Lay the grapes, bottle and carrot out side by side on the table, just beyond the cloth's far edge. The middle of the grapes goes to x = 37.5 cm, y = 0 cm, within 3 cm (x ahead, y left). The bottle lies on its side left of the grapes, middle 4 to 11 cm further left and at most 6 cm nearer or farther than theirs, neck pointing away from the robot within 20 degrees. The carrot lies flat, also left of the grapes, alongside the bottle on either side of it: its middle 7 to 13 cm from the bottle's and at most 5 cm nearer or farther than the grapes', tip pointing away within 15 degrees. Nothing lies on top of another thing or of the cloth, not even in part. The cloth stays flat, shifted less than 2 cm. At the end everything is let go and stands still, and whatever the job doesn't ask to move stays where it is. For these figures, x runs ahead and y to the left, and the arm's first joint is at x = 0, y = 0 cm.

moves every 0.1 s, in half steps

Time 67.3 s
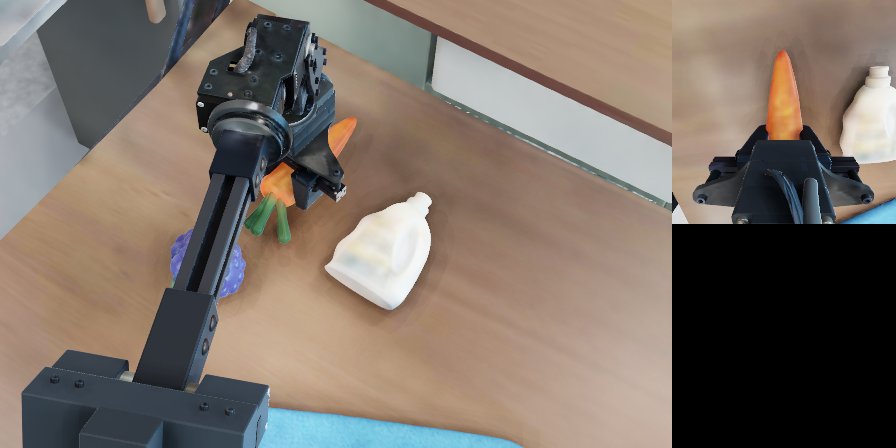C560 R491669358500600502425499566029

R500524498
R500526494
R498528496496500500490
R498522496
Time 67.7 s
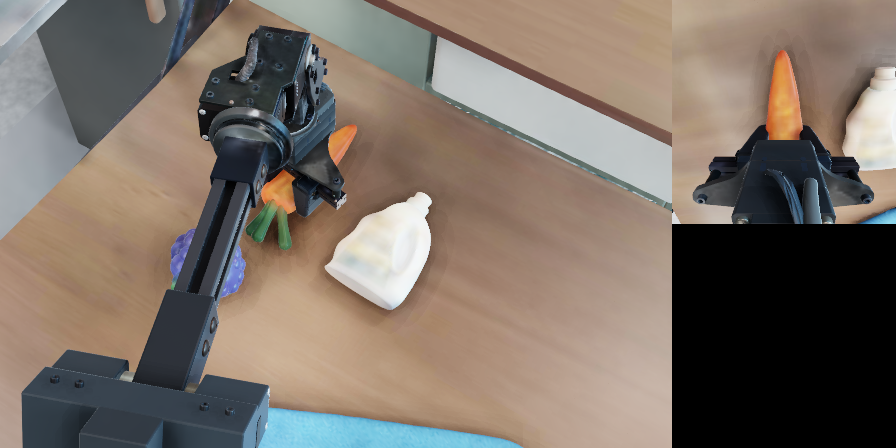C560 R491671357500600502425499566029

R500518498496500500525
R500516498496500500525
R500514498496500500521
R500512498
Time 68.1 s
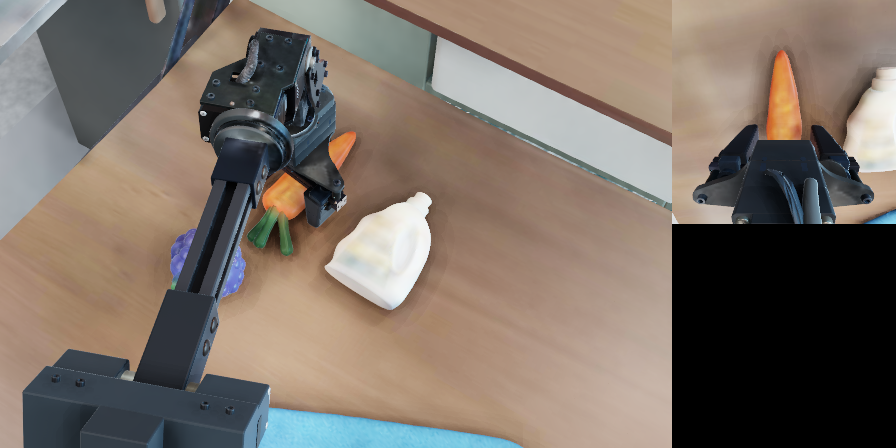C560 R491672357500600501425499566052

R500514498
R500510498
R498504498
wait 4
R500472498500498498500
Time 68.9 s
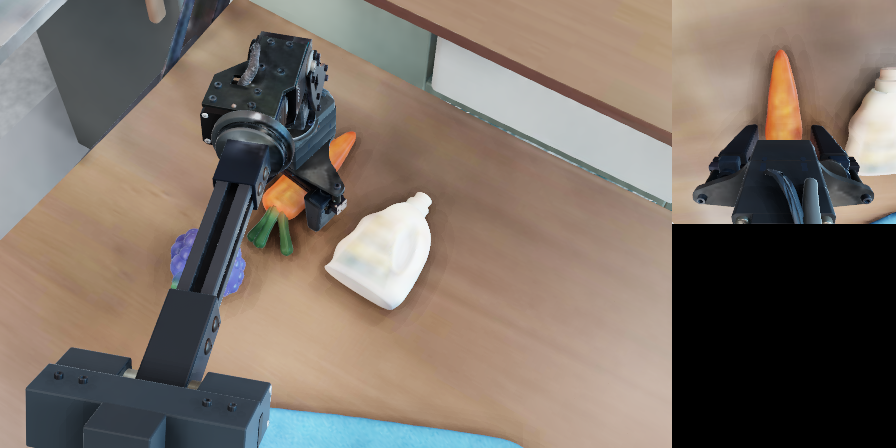C560 R491673357499600499425500566052

R502440500502496498500
R487438491497482492500
R473444484493470486500
R464452481491466485500
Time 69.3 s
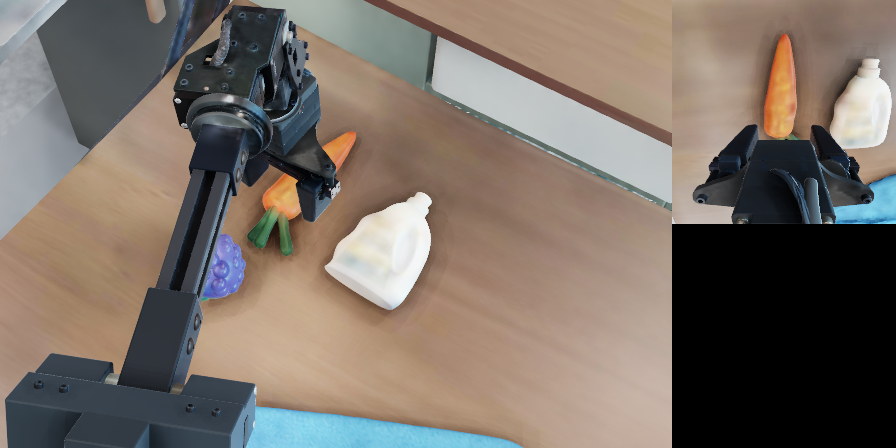C560 R488665354506600493417509556052

R462462481493466484500
R466466478495466482500
R468470476495466482500
R468470478495466484500
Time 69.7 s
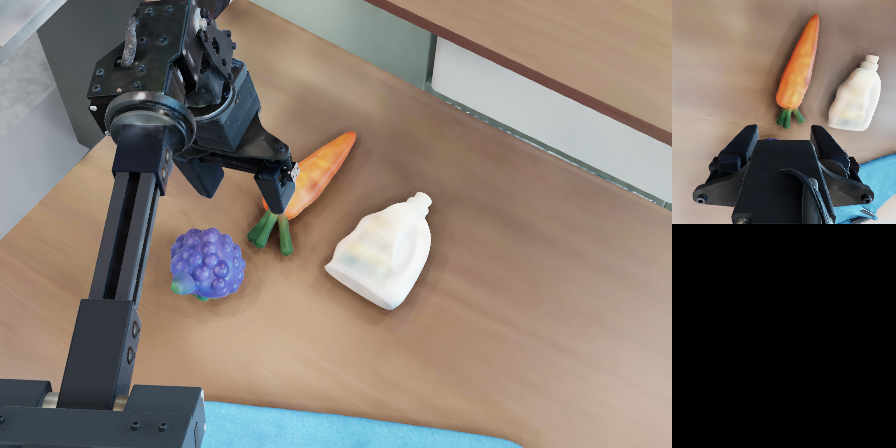C560 R482660350521597491409522534052

R468470478497466482500
R468470478499468482500
R464472479499466482500
R464474479501466484500
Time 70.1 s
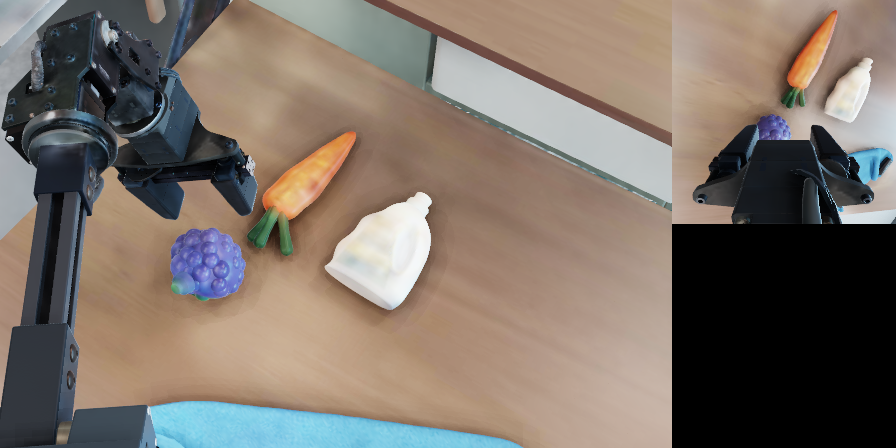C560 R476657345535593493407536512052

R464476475503468484500
R466480474503472486500
R468484474503474488500
R485502483503482492500
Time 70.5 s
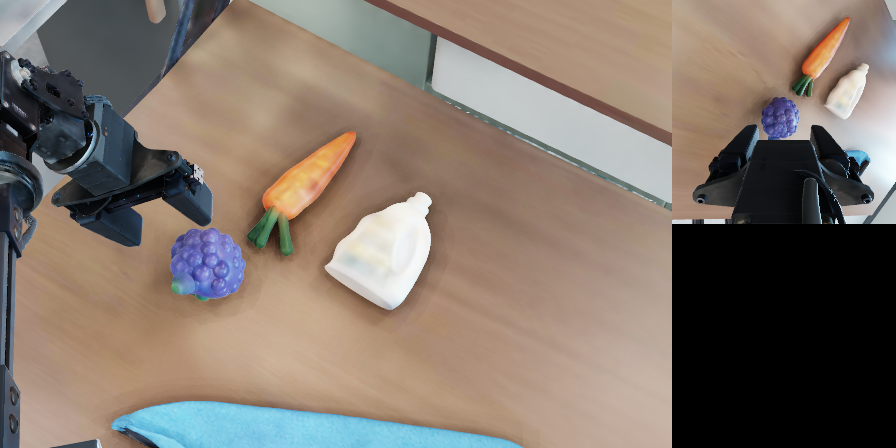C560 R470655341545589501411545495052

R499516490504490496500
R506516496
R510510497
R512508499502502500500
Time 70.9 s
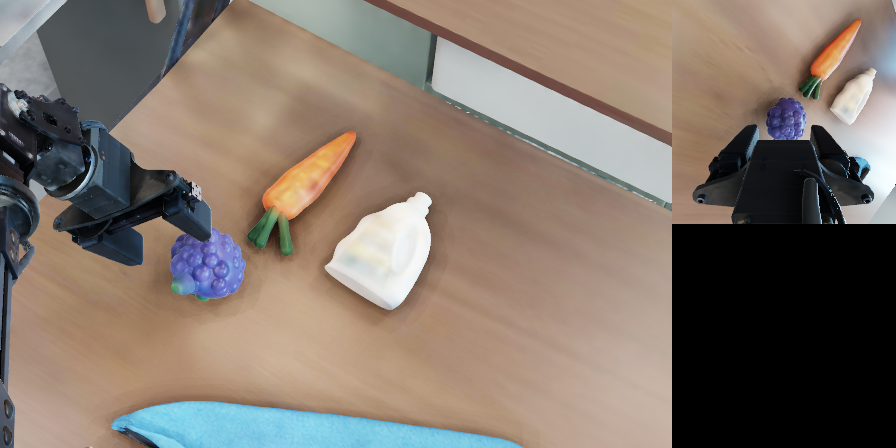C560 R470659340547588503412547492052

R512506499
R512506501
R512508501500502500500
R516508501
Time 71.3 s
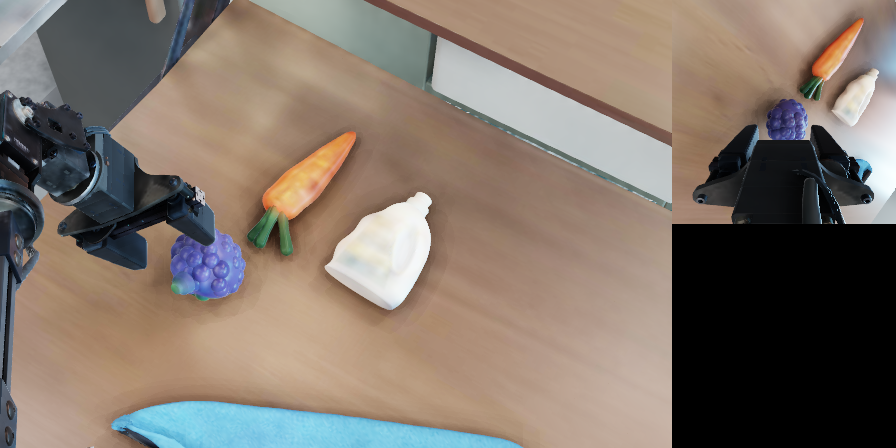C560 R471660340546588504412547492052

R518508501
R512506499
R508502499
R506500500
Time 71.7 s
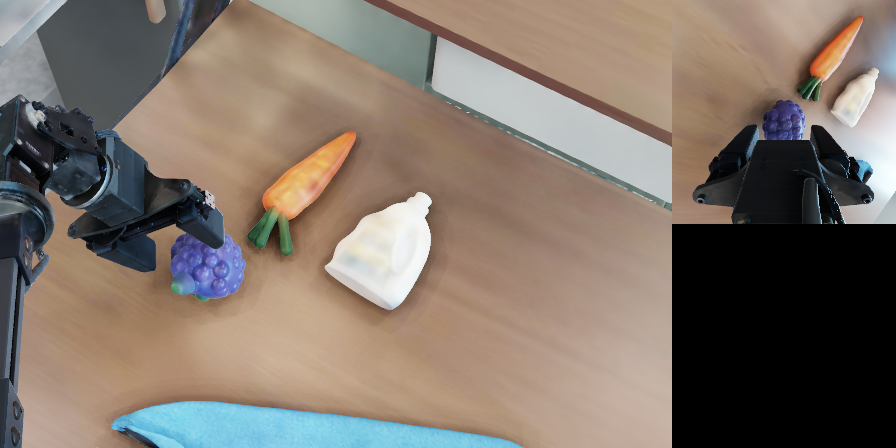C560 R472661340547588504412547492052

R506500500
R506500502
R506500502
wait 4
R506512500
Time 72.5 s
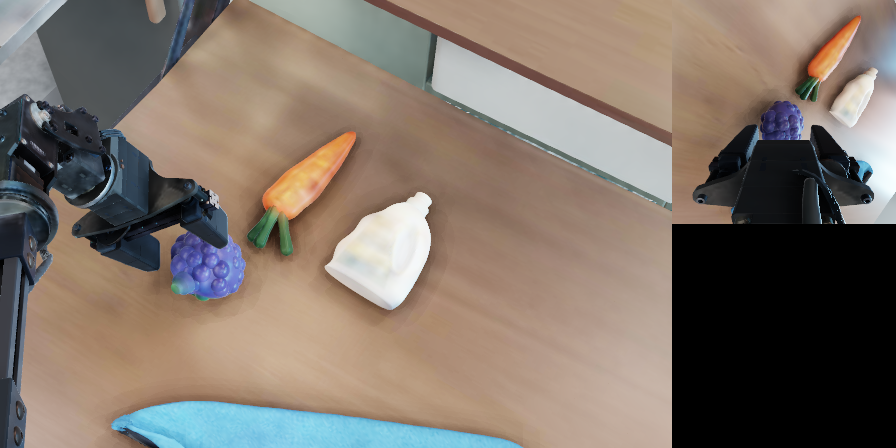C560 R473662340546588504412547493053

R512526497500502502500
R514528497
R512524499
R510520499
